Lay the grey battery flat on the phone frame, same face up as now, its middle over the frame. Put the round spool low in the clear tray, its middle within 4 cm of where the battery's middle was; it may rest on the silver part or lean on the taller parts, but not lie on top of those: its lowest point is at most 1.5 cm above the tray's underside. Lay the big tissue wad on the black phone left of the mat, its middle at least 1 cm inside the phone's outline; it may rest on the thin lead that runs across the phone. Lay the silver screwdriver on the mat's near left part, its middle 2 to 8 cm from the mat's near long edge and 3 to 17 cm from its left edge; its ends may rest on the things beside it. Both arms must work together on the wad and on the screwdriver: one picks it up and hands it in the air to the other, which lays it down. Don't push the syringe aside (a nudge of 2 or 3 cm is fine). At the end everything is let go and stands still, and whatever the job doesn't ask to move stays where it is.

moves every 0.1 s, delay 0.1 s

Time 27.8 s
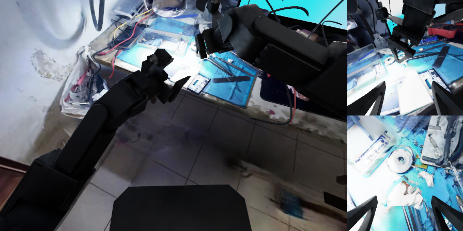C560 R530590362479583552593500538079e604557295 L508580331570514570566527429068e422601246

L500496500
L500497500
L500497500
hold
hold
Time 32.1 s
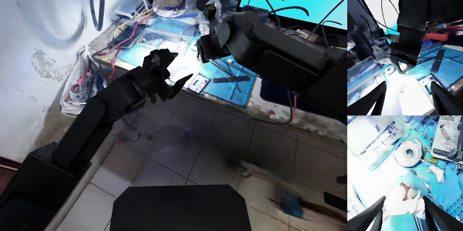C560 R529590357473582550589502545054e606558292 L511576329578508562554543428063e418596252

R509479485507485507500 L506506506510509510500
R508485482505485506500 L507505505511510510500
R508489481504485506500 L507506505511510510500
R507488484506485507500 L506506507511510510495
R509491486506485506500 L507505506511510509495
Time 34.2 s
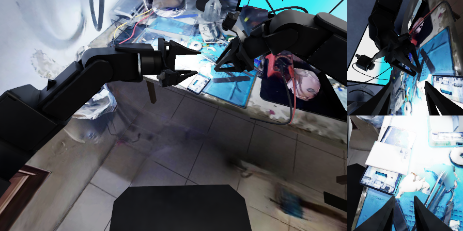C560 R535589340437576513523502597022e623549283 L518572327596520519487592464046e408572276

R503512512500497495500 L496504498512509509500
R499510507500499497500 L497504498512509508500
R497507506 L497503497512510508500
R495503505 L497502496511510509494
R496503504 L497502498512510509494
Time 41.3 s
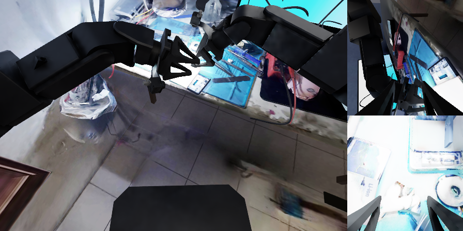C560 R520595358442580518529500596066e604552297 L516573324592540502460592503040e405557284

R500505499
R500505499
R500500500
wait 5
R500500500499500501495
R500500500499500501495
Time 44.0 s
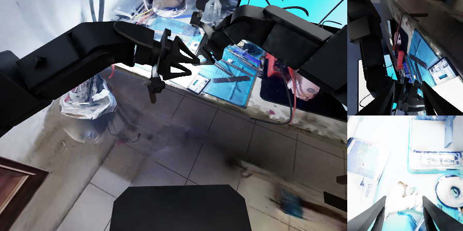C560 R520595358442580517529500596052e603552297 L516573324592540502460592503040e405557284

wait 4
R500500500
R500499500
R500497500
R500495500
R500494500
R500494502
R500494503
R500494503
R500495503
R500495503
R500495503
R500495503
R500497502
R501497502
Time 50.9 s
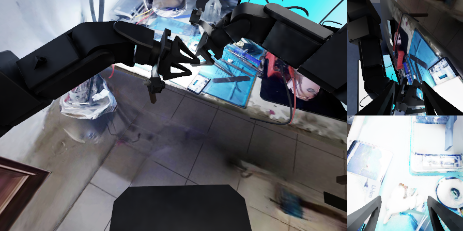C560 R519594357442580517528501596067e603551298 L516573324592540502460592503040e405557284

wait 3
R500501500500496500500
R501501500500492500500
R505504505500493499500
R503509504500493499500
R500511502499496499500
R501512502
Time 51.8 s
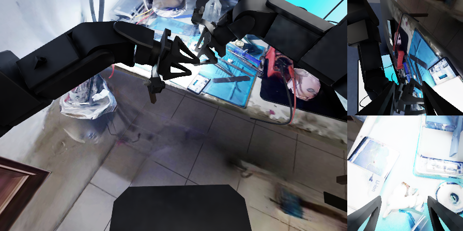C560 R519593357439579510515500599067e602549299 L516573324592540502460592503040e405557284

R501510501
R501509500
R501509500
R500509499
R500508499
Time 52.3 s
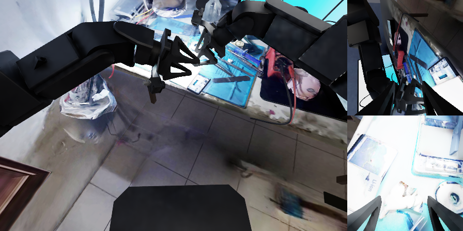C560 R520594358439579510516500599067e601549299 L516573324592540502460592503040e405557284

R500508499
R500508499
R500507499
R500505499
R500503500
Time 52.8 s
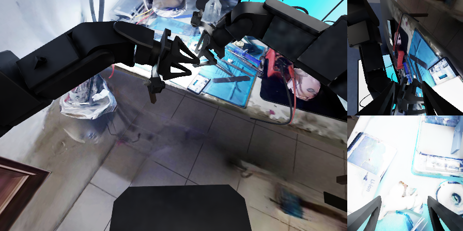C560 R520595358440579510516500599067e601549300 L516573324592540502460592503040e405557284

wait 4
R500501499
R500501498
R499501498
R499502497
R500502497
R500502497
R500502497500499500495
R499502497500499500495
R500502498500500500495
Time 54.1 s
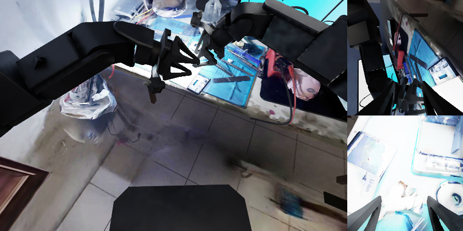C560 R520595358440579510515500599063e601549300 L516573324592540502460592503040e405557284

R500502498500500500495
R501502498500500500495
R501502499499500500495
hold
hold
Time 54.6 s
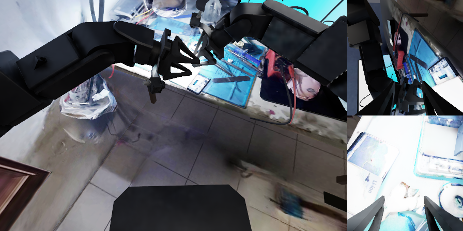C560 R519595357440579509514499599056e601549300 L516573324592540502460592503040e405557284

hold
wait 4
R501500501
R501498500
R501496501
R500493500
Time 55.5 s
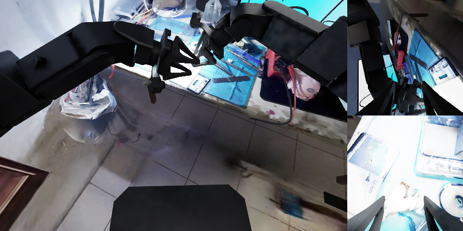C560 R519595357439579509515501599056e601549300 L516573324592540502460592503040e405557284

R499492501
R498490501
R498491501
R498491502
R499491502
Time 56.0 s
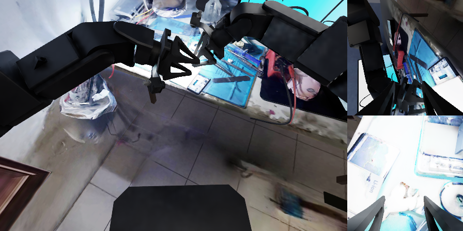C560 R519595357440579508515502599056e601549300 L516573324592540502460592503040e405557284

R499491502
R498491502
R499491502
R499493501
R499493501
R499494502
R500495502
R500497502
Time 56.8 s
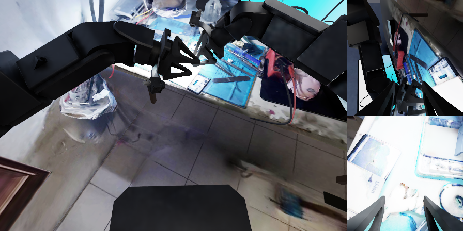C560 R519594357440579508515501599056e601549300 L516573324592540502460592503040e405557284

hold
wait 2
R500497500 L494502495
R500494500 L489504490
R500492500501502500506 L479509481
R501492501501505500506 L473513474
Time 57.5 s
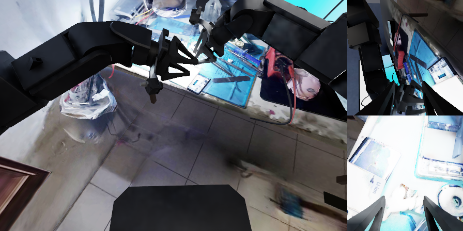C560 R519592357440580510516500599057e601548300 L513573321592539502460592505040e402556281

R500494498500503500500 L478513476
R499496498500507501500 L480510476
R498498499500513501500 L480508476
R498500494500509501500 L479511477
R497507490499510501500 L482510482
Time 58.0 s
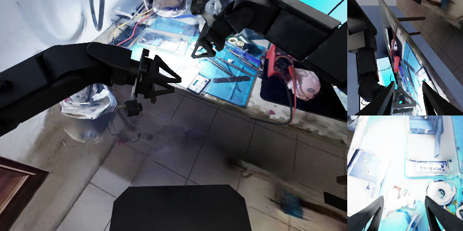C560 R519588358442579520532499595060e604549298 L502579310592540502460592503040e393556271

R498507494499515500500 L487506484
R497505492500508501500 L491505489
R496504492500508501500 L495503494
R500505496499516500500 L498501497
R497504492499516501500 L498501498
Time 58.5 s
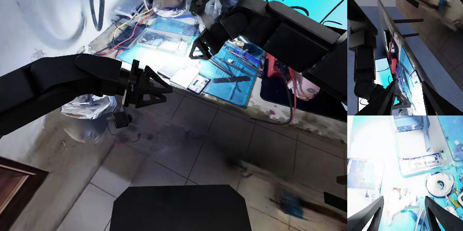C560 R520588359451580535556499583060e605554295 L500580307592540501460592503040e389556266

R495504490500515502500 L498501498
R493503493500515502500e491524494 L498501498
R492504492499515501500e487524496 L498501498
R487504493499515503500
R485504493500515502500
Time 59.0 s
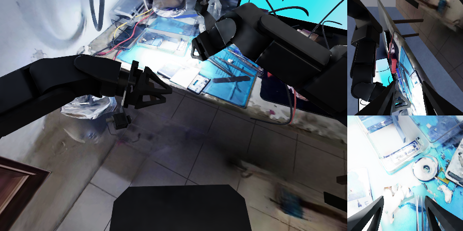C560 R522588359465580549580498559060e603561293 L499580306592540502460592503040e389556266

R489505495499516502500
R488506493499515502500
R489508493499515501500
R488510492498514501500
R488511493498515500500
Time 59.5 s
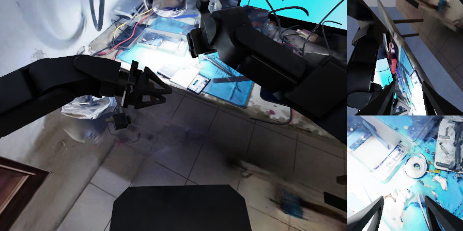C560 R521587360483579560596499529060e594564296 L499580306592540502460592504040e389556266

R489511494498516500500e476498512
R490511496498515500500e478492514
R495505501500514498500
R496502504501508499500
R493510501499502500500
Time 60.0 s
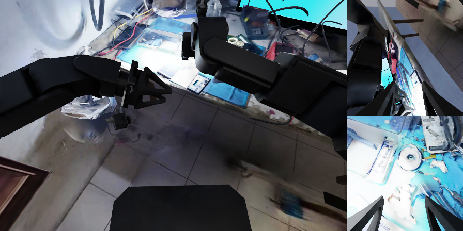C560 R519589358498579561600500503060e585563300 L499580306592540502460592504040e389556266

R497510499e496494504
R497512498e498493504
R499507501
R499505501
R500508500
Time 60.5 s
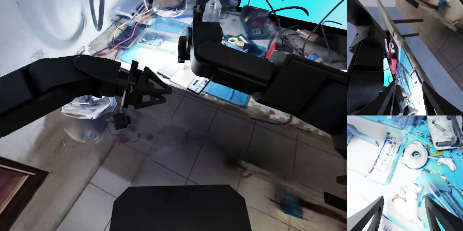C560 R518592358498580561600501503060e583562301 L499580306592540502460592504040e389556266

R500510500
R500510499e498500501
R500509498e498499501
R501506499
R502502501
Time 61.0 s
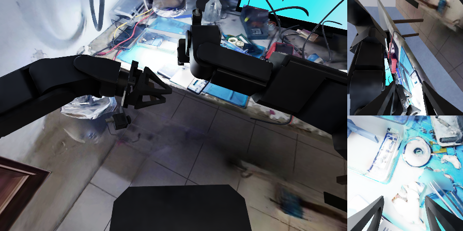C560 R518594357497580560600501504060e583562301 L499580306592540502460592504040e389556266

R501502501
R501502501
R501502501
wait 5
R499500500500500498500
R499501500500500496500
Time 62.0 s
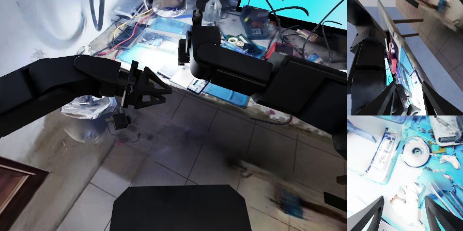C560 R518595357499580560600499503060e583561302 L499580306592540502460592504040e389556266

R500501501501500496500
R499502500
R498504499
R500500500
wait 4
R499500500
R498500500
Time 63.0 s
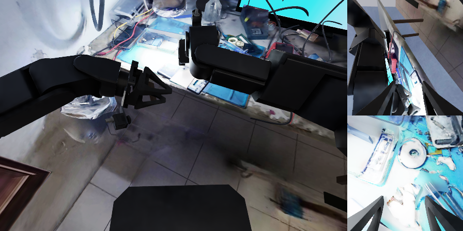C560 R519595358502580560600496502060e583560303 L499580306592540502460592504040e389556266

R497500499
R495500499
R494502498
R494503498
R496503498
R497504498
R496504498
R497505498e498499501
R496504497e499499501
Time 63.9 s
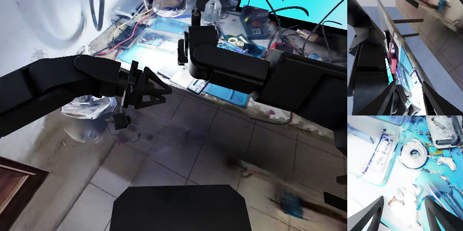C560 R519595358502579561600496501060e582560303 L499580306592540502460592504040e389556266

R497504497
R497504497
R497504497
R497503497
R497502498
R497502498
R498502498
R499502499
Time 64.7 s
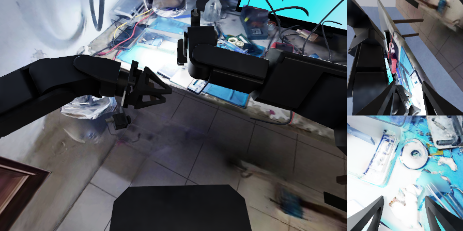C560 R518595358502579561600496501060e582559303 L499580306592540502460592504040e389556266

R499501499
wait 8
R500501499
R500501498
R500500498
R501501498
R501500498500500500495
R501500498500500500495
R501500498500500500495
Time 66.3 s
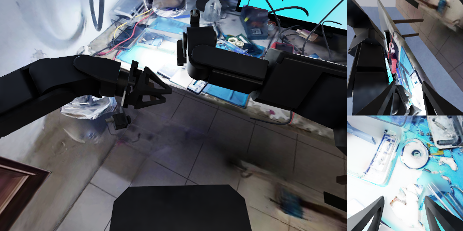C560 R517595358502579561600496502056e581559303 L499580306592540502460592504040e389556266

R502500500500500500495
R503500500500500500495
R504500501501501500495
R503500501501501501495
R501500500500500501495
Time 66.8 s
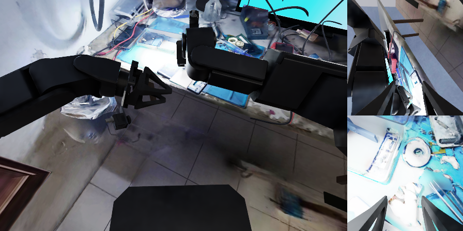C560 R517595357502579561600496503047e581559303 L499580306592540502460592504040e389556266

R501501500500500501495
R502500501500501500495
R502500501500501500495
R502500501500500500495
R501499501
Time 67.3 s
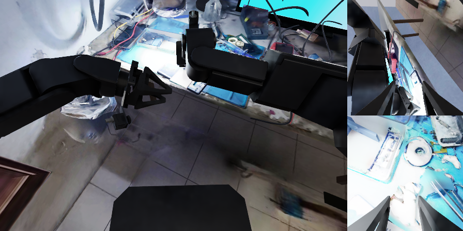C560 R517595357501579562600496503040e581559303 L499580306592540502460592504040e389556266

R502500501
R502500501
hold
R502500501
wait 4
R500499500
R500497500
R500494500
R500491501
R500490501
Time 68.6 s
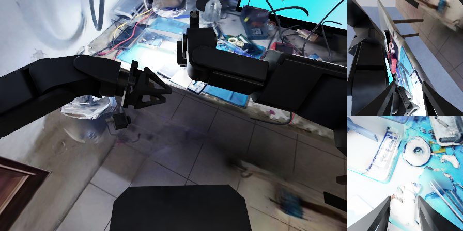C560 R517595357501580560600496502039e582559303 L499580306592540502460592504040e389556266

R499490502
R499490503
R498490503
R498491503e499489505
R497491503
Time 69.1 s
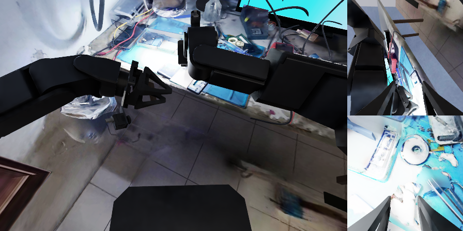C560 R518595356501581559600497501039e582559303 L499580306592540502460592504040e389556266

R497490503502499499500
R497494501
R497497500
R497498500
R498498500
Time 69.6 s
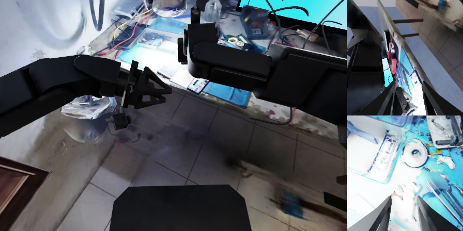C560 R518593357502580561600496502038e582556304 L499580306592540502460592504040e389556266

R500500500
R500500500
hold
hold
R500500500500500500527
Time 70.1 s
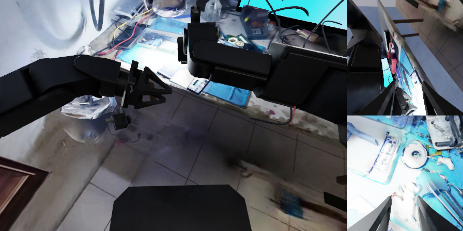C560 R518592357502579561600496502038e582556304 L499580306592540502460592504040e389556266

R500500500500500500527
R499500500500500500515
hold
hold
hold
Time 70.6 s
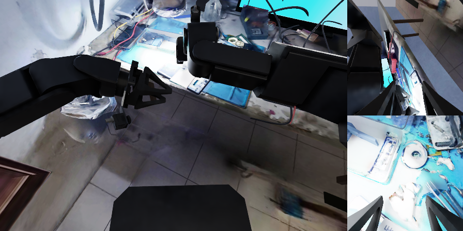C560 R518592357502579561600496502063e582556305 L499580306592540502460592504040e389556266

hold
R501501500
R501501500500502501500
R501502500500503502500
R501503500500504502500
R502505499499505502500
R499505499499504503500
R498506500499502502500
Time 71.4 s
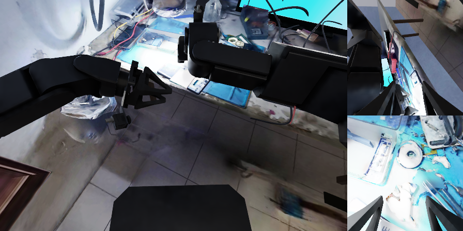C560 R519592357503579561600499497063e582556304 L499580306592540502460592504040e389556266

R499509499
R500512498
R500514497
R500512498
R499510498
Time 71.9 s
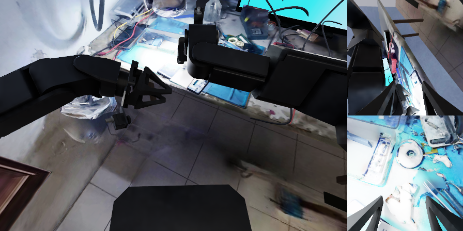C560 R519594358503579561600499496063e582557304 L499580306592540502460592504040e389556266

R499508499
R499507499
R499507498
R499507498
R499507498
